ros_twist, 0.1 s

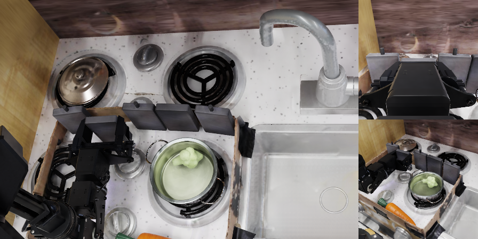R 306 127 51, 99 4 -11, 4 -100 0, 48. Camera 9 -191 705, 41 28 -87, 9 -96 -26

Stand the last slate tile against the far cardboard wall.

twist: {linear: {x: 0.000, y: 0.000, z: 0.000}, angular: {x: 0.01, y: -0.03, z: 0.00}}
gripper: {position: 0.053}
